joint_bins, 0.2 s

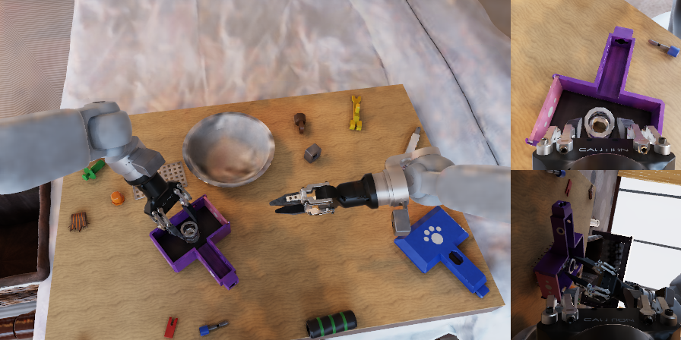R joints -135 -50 58 84 -43 28 61, 451 -50 254, -6 97 -25, -19 23 95, 58. L joints 134 57 -67 -77 -50 -23 59, 454 142 142, -29 -42 -86, -82 57 0, 47. Camera 86 -6 977, 53 0 -85, 0 -100 0

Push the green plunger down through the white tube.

128 128 128 128 128 128 128 149 116 119 128 127 130 123 137 119
